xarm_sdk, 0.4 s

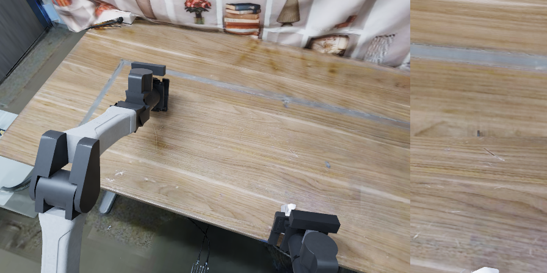R 348 -175 16, 85 14 -51, 16 -99 0, 74. L 627 298 14, 83 9 -55, 11 -99 1, 42. Camera 147 -4 733, 47 14 -87, 29 -96 0
right.set_servo_cartesian([347.7, -174.9, 16.3, -179.6, -59.1, 8.9])
right.set_gripper_position(850)
left.set_servo_cartesian([627.3, 298.5, 13.8, 179.3, -56.4, 7.1])
left.set_gripper_position(486)

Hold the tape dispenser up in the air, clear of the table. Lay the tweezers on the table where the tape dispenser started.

right.set_servo_cartesian([347.8, -175.0, 16.0, -179.6, -59.1, 8.9])
right.set_gripper_position(197)
left.set_servo_cartesian([626.3, 298.2, 13.3, 180.3, -56.2, 6.3])
left.set_gripper_position(0)
